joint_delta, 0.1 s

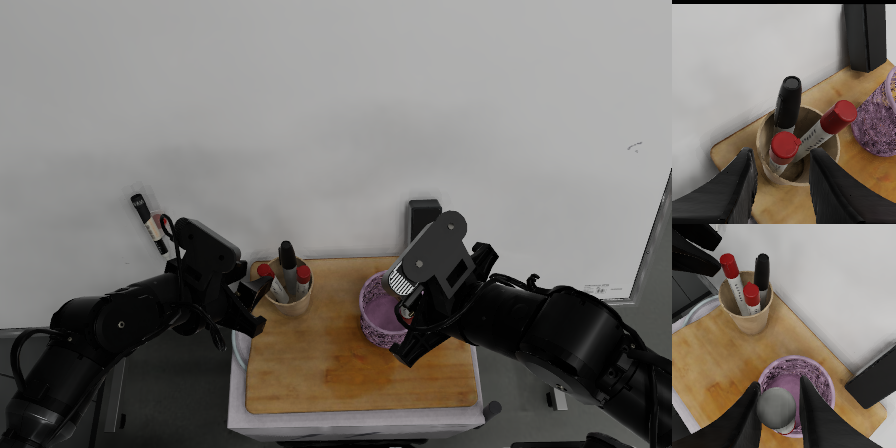R joints 53 66 -67 -5 56 4, 199 -57 251, 47 43 -77, 73 -68 7, 17. L joints -18 62 -44 -32 39 32, 248 131 161, 54 -49 -68, -60 -79 9, 30. Camera 14 15 813, 43 1 -90, -2 -100 -2

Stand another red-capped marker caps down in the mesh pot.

R546549498415453573485 L480528512486447504500
